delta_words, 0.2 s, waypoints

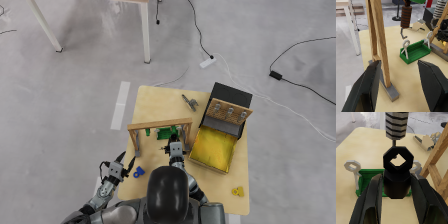R 47 955 296, -10 30 95, 99 0 10, 28. L -146 911 207, 44 18 88, 89 -1 -45, 42. Camera 1073, 2 91 42, 100 -2 0

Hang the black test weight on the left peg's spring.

R down 1 near 5 tipaway 0 close 28 L right 0 tipaway 0 open 1
